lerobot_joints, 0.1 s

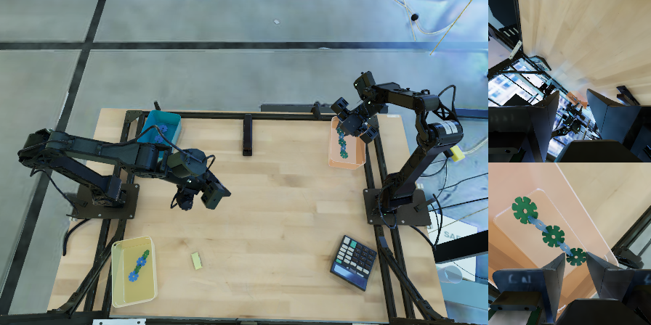R joints -76 100 57 -42 -17 -123, 286 -344 52, -1 31 -95, 69 69 22, 32. L joints -3 75 60 -29 -2 134, -19 81 227, -1 -71 -71, 71 49 -50, 43. Camera -305 16 1027, 42 1 -91, 2 -100 0
{"right_j1.pos": -76.2, "right_j2.pos": 100.0, "right_j3.pos": 56.7, "right_j4.pos": -42.2, "right_j5.pos": -17.3, "right_j6.pos": -123.3, "right_grip.pos": 40, "left_j1.pos": -2.7, "left_j2.pos": 75.1, "left_j3.pos": 60.0, "left_j4.pos": -29.5, "left_j5.pos": -2.4, "left_j6.pos": 133.6, "left_grip.pos": 53}

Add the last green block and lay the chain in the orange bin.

{"right_j1.pos": -75.9, "right_j2.pos": 101.0, "right_j3.pos": 55.7, "right_j4.pos": -40.1, "right_j5.pos": -17.1, "right_j6.pos": -122.9, "right_grip.pos": 33, "left_j1.pos": -2.7, "left_j2.pos": 75.1, "left_j3.pos": 60.0, "left_j4.pos": -29.5, "left_j5.pos": -2.4, "left_j6.pos": 133.6, "left_grip.pos": 53}
